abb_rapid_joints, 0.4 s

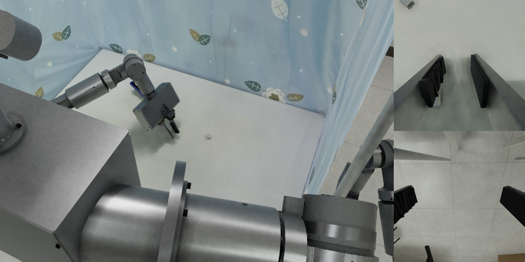R joints 115 -35 -92 -109 58 129 -55, 336 -544 106, -3 -1 -100, 100 -2 -3, 96. L joints 44 101 -68 -54 -29 89 56, 491 35 31, -9 -50 -86, -99 17 0, 28. Camera -243 -385 1065, 58 26 -77, 41 -91 0
T_ROB_R: MoveAbsJ [115.5,-34.5,-92.4,-109.0,58.5,128.9,-55.1], vmax, fine, tool0;
T_ROB_R: g_MoveTo 96.0;
T_ROB_L: MoveAbsJ [43.9,101.0,-67.9,-54.5,-28.9,89.1,55.6], vmax, fine, tool0;
T_ROB_L: g_MoveTo 28.0;

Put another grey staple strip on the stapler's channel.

T_ROB_L: MoveAbsJ [40.2,98.6,-70.4,-51.6,-30.0,90.6,58.1], vmax, fine, tool0;
T_ROB_L: g_MoveTo 27.8;
